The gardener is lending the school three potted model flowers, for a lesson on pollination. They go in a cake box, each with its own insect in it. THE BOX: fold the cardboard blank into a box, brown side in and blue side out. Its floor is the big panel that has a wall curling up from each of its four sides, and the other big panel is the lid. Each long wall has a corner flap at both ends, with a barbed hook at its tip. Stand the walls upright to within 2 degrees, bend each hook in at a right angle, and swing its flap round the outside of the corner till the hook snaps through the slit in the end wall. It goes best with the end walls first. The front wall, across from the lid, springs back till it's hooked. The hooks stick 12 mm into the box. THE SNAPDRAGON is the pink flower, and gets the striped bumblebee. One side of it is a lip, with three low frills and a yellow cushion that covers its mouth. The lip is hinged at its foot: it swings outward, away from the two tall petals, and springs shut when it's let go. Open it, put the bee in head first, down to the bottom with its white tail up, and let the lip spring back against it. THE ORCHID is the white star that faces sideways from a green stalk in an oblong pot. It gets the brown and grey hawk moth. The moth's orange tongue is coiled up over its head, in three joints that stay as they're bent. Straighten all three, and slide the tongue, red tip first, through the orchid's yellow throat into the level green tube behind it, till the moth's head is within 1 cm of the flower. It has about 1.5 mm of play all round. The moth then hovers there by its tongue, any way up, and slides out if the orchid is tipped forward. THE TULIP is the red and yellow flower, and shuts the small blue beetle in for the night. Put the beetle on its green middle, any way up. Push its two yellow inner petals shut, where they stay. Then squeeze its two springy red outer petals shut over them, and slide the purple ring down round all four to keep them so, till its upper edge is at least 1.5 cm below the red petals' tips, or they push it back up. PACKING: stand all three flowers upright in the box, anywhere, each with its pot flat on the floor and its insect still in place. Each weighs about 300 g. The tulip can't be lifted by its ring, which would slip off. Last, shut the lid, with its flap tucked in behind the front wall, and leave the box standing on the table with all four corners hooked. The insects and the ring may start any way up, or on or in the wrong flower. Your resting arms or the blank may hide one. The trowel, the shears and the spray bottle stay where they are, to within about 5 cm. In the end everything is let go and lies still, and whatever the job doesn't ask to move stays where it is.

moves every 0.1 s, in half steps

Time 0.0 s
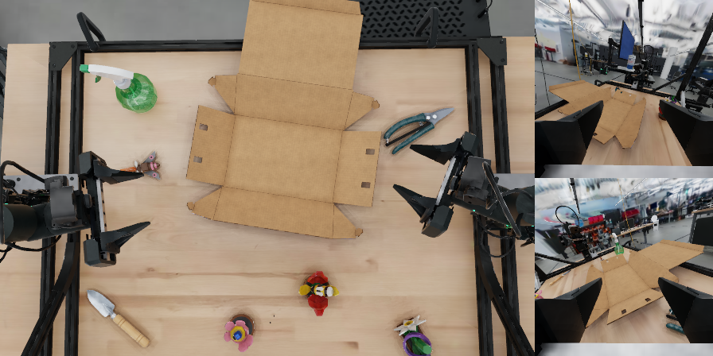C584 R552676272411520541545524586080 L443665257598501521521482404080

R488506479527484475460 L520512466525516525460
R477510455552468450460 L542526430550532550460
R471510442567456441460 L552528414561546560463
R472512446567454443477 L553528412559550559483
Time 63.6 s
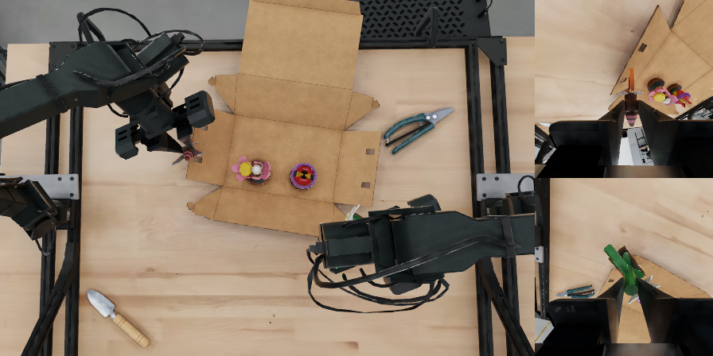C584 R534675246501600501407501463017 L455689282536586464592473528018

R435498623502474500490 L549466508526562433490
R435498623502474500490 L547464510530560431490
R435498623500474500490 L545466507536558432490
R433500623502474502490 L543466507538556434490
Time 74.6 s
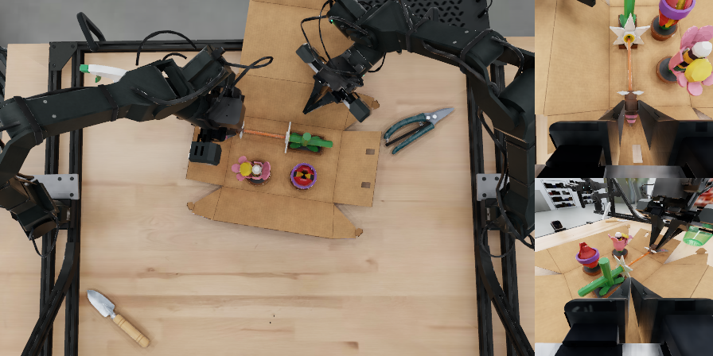C584 R511699302432543441435501576000 L475705295545589490483498402018

L517498496
L516500498
L521500496
L523498497
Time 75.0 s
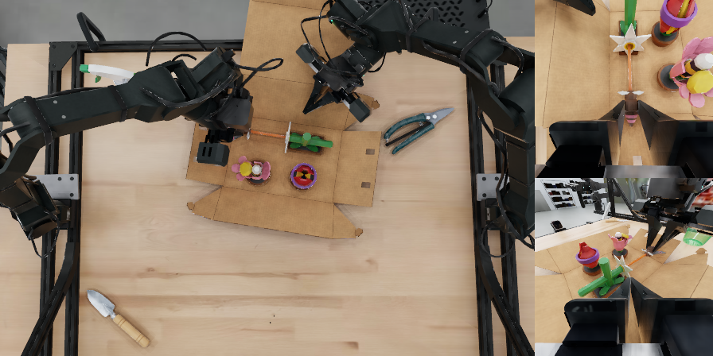C584 R511699302432543441435501576000 L479705295545589490483498402018

L527498495
L529500495
L529500493
L529498495
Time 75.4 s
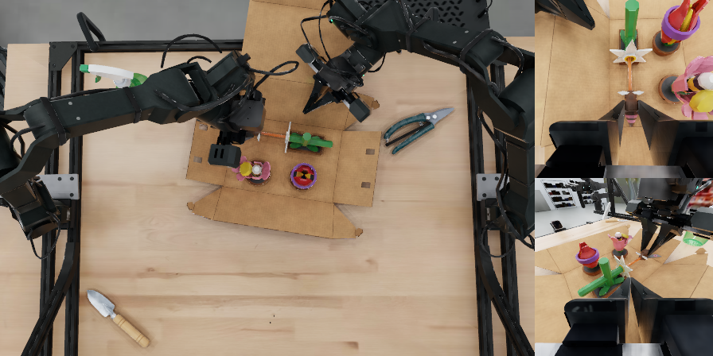C584 R511699303432543441435501576000 L485705294545589490483498402018

L527498495
L527500495
L529498495
L529498495498500500490
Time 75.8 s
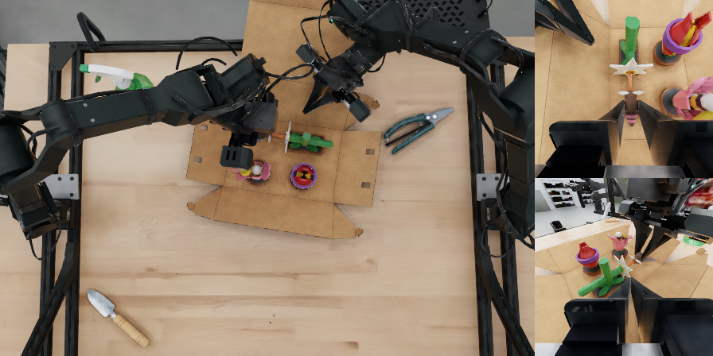C584 R511699303432543441435501576000 L490705293545589490483498402018

L527500495
L523500497
L521500496
L516498498
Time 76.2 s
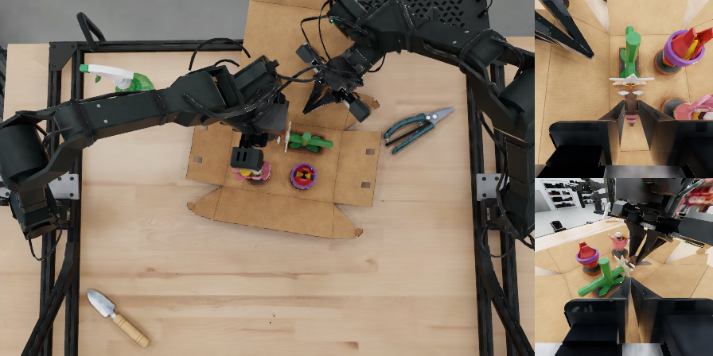C584 R511699302432543441435501576000 L495705292545589490483497402018

L508500499
hold
hold
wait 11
L504500500
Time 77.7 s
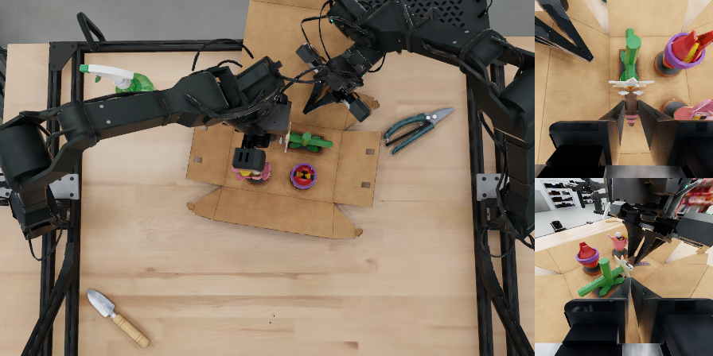C584 R511699302432543441435501576000 L496705292545589490483497402018

L508500499
L506498499
hold
hold
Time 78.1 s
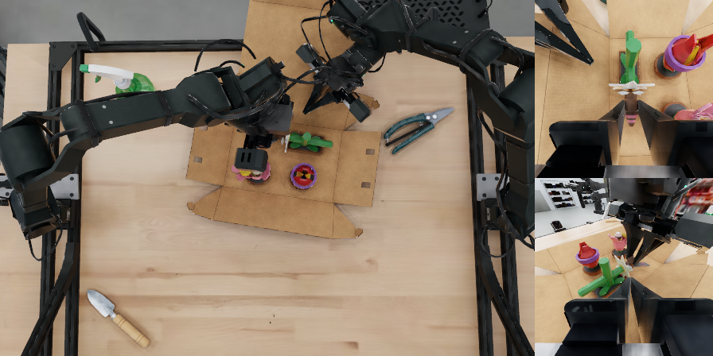C584 R511699302432543441435501576000 L496705292545589490483497402018

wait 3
R517476472503498472500 L500500500500500498514
R533454443504498446500 L502500500500500498513
R550464415512506431500 L500500498500500500511
R560486400518514432500
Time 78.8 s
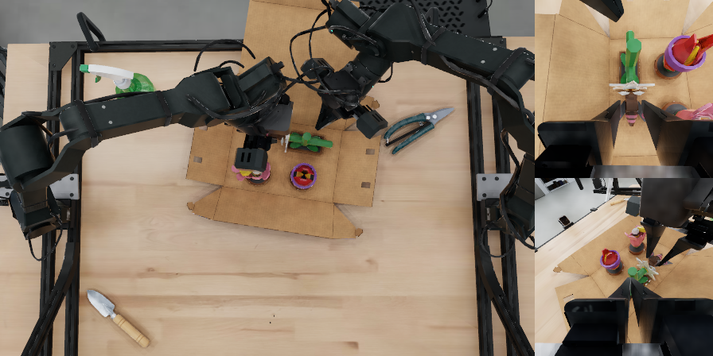C584 R518693290451567444439520577000 L496705292545589490483497401029

R563502395525524443500 L478466499
R563504395530532453500 L456434501
R561504394532540469500 L423438467500498496500
R560502396532546482500 L401464434501500492500
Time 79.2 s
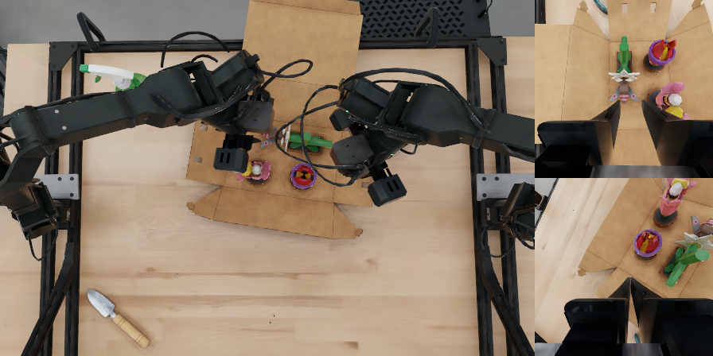C584 R531693268466589470465517592000 L486695288547588490484498401029

R560500396529552497500 L389488415499500492500
R559500394525554507500 L387500414499500492500
R554514404516552520500 L385506412499500492500
R546528415509550527500 L387506414499498492500
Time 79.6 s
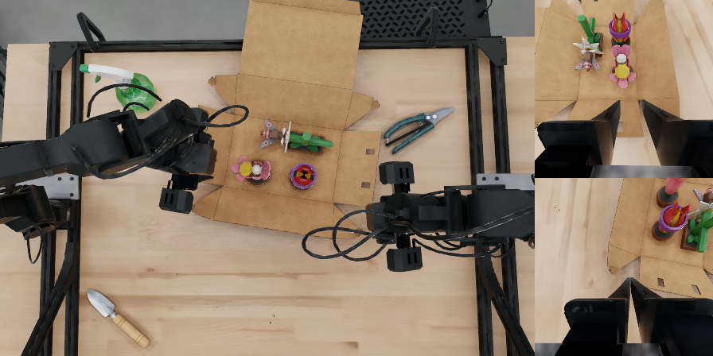C584 R542695248455589499499501600000 L463694271552585490484498401029

R533536441503540527500 L394516421499498492500
R523536458499530524500 L402528426499500492500
R510522483498516514500 L430540445499500494500
R503508494499506506500 L452546464498500496500
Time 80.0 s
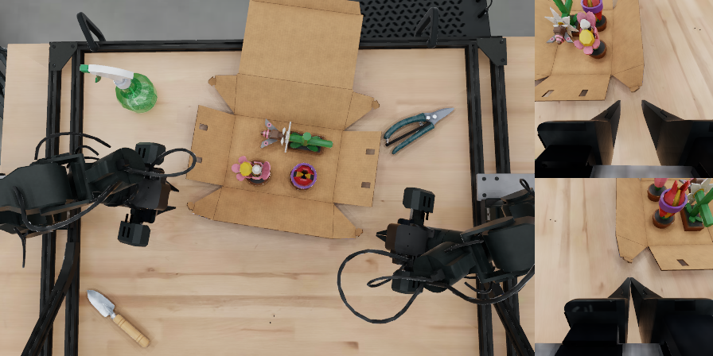C584 R547701241444582509517501599000 L445699258555583490484499401029

L478528483
L493510493
L502500500
hold
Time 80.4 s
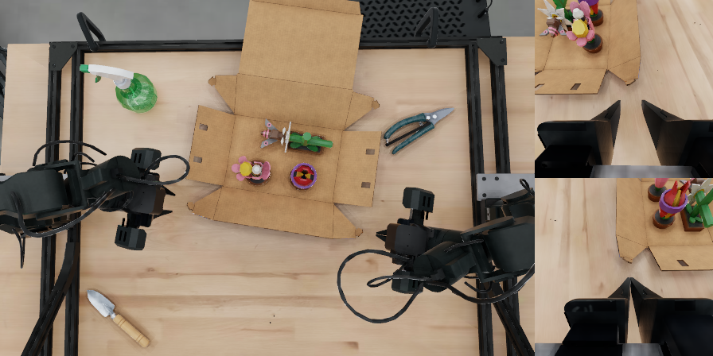C584 R546701241444582509516501599000 L444701256556582490484499401029

hold
hold
hold
L500500500500500500471
L500500500500500500471
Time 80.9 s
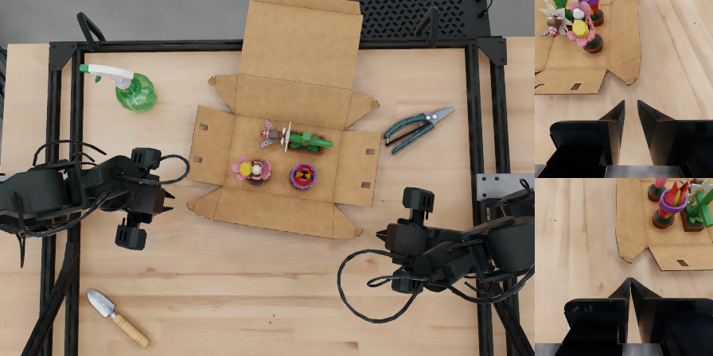C584 R546701241444582509516501599000 L444701256556582490484499401008

L500500498500500500483
hold
hold
hold
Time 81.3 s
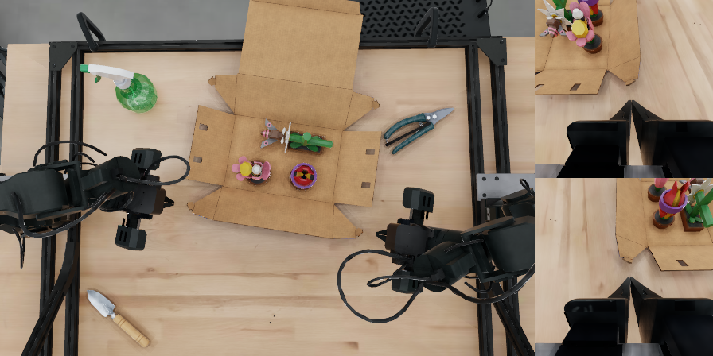C584 R546701241444582509516501599000 L444701256556582490484499401000

R490508501 L508508499
R482518502 L516518498
R477520503 L525518497
R477516503 L525514497
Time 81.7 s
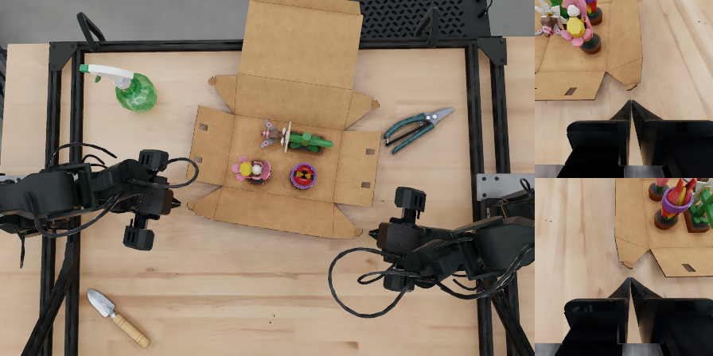C584 R543704242444582509517501599000 L447704256556582490484499401000

R473506505 L527506497
R473500507 L527498497
R475496505 L524496499
R477496505 L522496499
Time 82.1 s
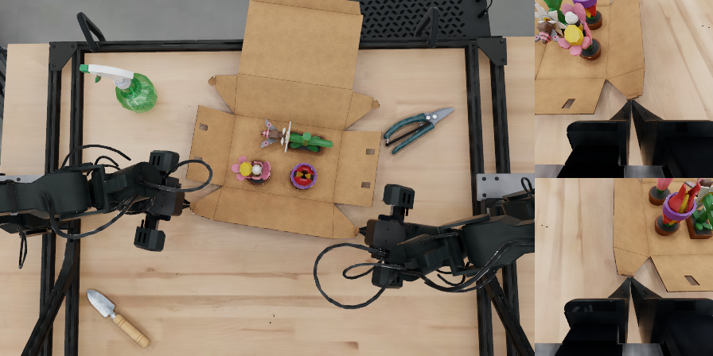C584 R538704243444582509517501599000 L452704256556582490484499401000

R486498502 L514498498
R496500500 L506498501
hold
hold
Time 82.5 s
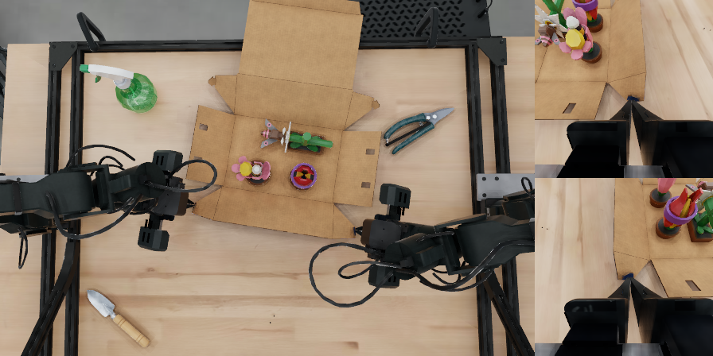C584 R537704243444582509516501599000 L453704256556582491485499401000

hold
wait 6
R523478507500500496500 L479474510
R547454512 L457446523502500502500
R546446552501500488500 L469422557507500511500
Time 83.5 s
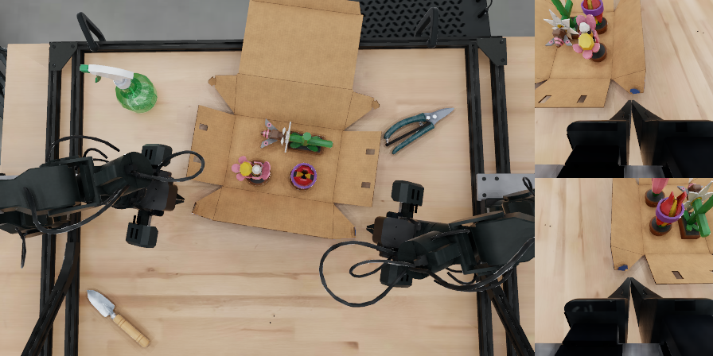C584 R543698246446584510517500599000 L449697259554583491485499401000

R534448591502498484500 L492412582508498515500
R526466618501498488500 L509438614509498513500
R530490622499496490500 L509478630507500513500
R529502626497496494500 L510498640505500513500
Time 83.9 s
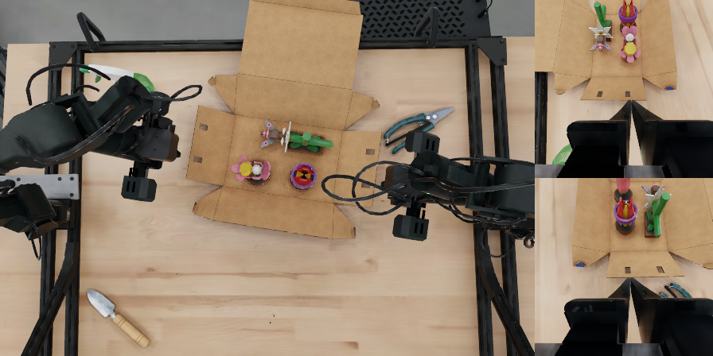C584 R548693268453588508517499599000 L450687282547588495485502401000

R529500626 L512498638505500513500
R530498624498498504500 L510500638503500512500
R529498626499500508500 L512498640501500510500
R525512614501500510500 L510530620499500508500
